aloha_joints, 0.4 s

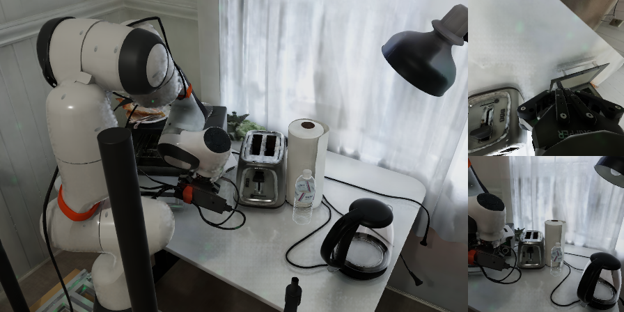R joints 29 -4 -19 -158 84 159 -88, 419 95 132, 30 44 -84, -38 87 32, 0. Camera -408 -518 923, 73 42 -54, 50 -87 0
[0.504, -0.071, -0.334, -2.752, 1.460, 2.773, -1.538, 0.00]

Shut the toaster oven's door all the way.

[0.577, 0.344, -0.308, -2.526, 2.092, 2.658, -2.174, 0.00]
